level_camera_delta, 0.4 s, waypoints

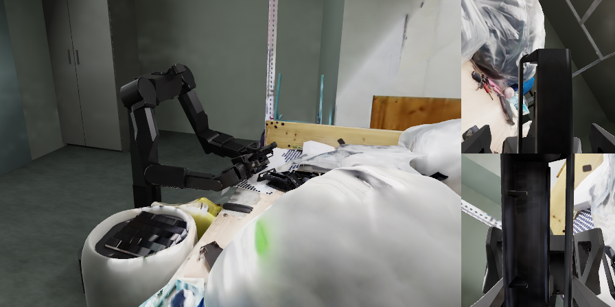R 99 650 1707, 60 -16 78, 47 86 -18, 42. L 133 638 1714, 13 -25 -96, -46 -87 17, 72. Camera 795, 0 34 94, 100 0 0

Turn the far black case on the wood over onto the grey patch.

R500500500500500500493 L499498492501500500501
